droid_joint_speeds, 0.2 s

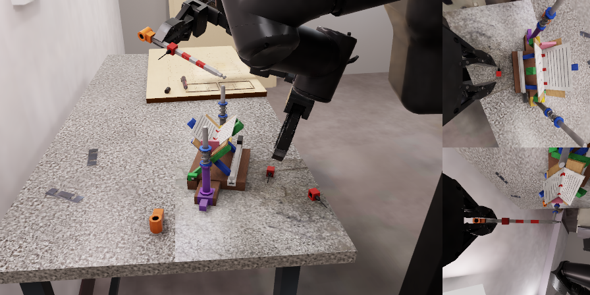R joints -107 -55 127 -89 30 -24 -26, 549 -97 303, 41 88 -25, -19 35 92, 10. L joints -83 18 -127 -133 135 -35 78, 242 -15 71, 26 -2 -97, -7 -100 1, 44. Camera 242 755 499, 16 -86 -48, -98 -18 0

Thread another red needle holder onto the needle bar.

[0.00, 0.00, 0.00, 0.00, 0.00, 0.00, 0.00, 1.00, 0.02, -0.04, -0.05, 0.12, 0.02, 0.07, -0.09, 0.69]
